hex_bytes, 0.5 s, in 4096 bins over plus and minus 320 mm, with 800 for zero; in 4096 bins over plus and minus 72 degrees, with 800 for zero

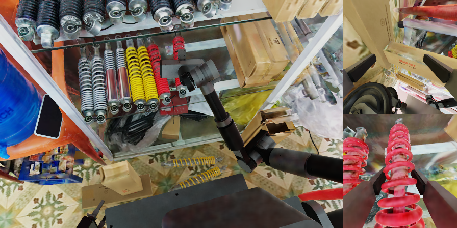R 34 682 575, -4 63 78, 100 1 5, 39. L -291 1060 72, 31 38 87, -8 -90 42, 82. Camera 1210, 0 89 45, 100 0 0

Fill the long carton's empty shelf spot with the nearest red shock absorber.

820AAC8578017F17F5A93800800800800800800010
